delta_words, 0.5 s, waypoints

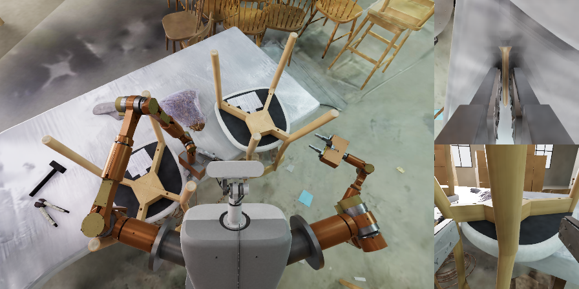R 497 1055 561, -83 0 56, 56 -4 83, 68. L -162 1219 438, -9 99 -10, -75 0 66, 5. Camera 1232, -1 89 46, 100 2 0

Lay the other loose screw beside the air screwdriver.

R left 3 up 1 away 1 tipaway 0 open 1 L right 19 up 21 away 51 ccw 10 close 5
